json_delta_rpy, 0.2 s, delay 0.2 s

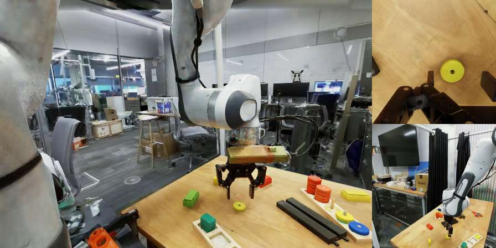R 480 -17 45, 0 -1 -100, -76 65 0, 62. Camera 43 -293 366, 64 74 -20, 76 -65 -3

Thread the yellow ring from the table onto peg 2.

{"arm": {"position": {"x": -0.3, "y": 0.3, "z": -5.1}}}
